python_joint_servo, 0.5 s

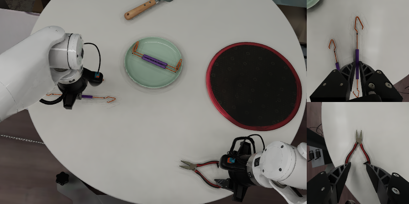R joints -105 -21 75 -120 4 38 52, 266 -221 30, 9 32 -94, 96 -27 -1, 44. L joints 21 -61 -1 -62 2 29 -70, 496 174 33, 0 0 -100, -100 8 0, 7. Camera 148 0 865, 36 -5 -93, -2 -100 5
right.servo_j([-1.841, -0.370, 1.303, -2.089, 0.076, 0.656, 0.909])
right.gripper.move(0.044)
left.servo_j([0.372, -1.062, -0.014, -1.085, 0.029, 0.498, -1.214])
left.gripper.move(0.007)

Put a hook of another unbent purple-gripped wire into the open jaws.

right.servo_j([-1.841, -0.370, 1.304, -2.089, 0.077, 0.656, 0.909])
right.gripper.move(0.043)
left.servo_j([0.397, -1.029, 0.008, -1.370, 0.048, 0.685, -1.193])
left.gripper.move(0.000)
